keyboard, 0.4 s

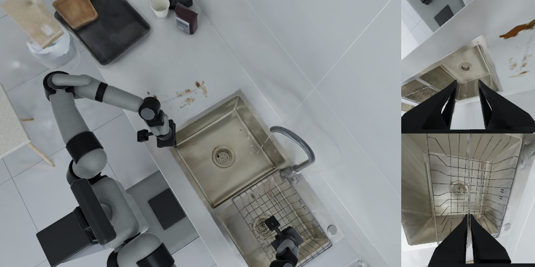R 316 1316 -56, 5 96 27, 79 -21 58, 6. L -116 1249 312, 21 98 1, -6 0 100, 42. Camera 1567, 0 97 26, 100 0 0

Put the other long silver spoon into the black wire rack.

R> d24 f70 s23 k2 e4 j1 x6 L> d1 r2 z2
